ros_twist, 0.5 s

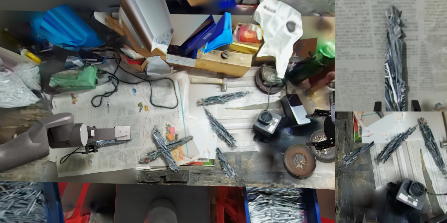R 323 -411 260, 1 49 -87, 99 -10 -4, 70. L 295 240 47, 0 0 -100, -99 -11 0, 38. Camera 219 -18 932, 21 1 -98, 3 -100 0

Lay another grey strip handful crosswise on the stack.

right_twist: {linear: {x: 0.000, y: 0.000, z: 0.000}, angular: {x: 0.00, y: 0.00, z: 0.00}}
right_gripper: {position: 0.070}
left_twist: {linear: {x: 0.003, y: 0.000, z: -0.062}, angular: {x: 0.00, y: 0.00, z: 0.00}}
left_gripper: {position: 0.040}
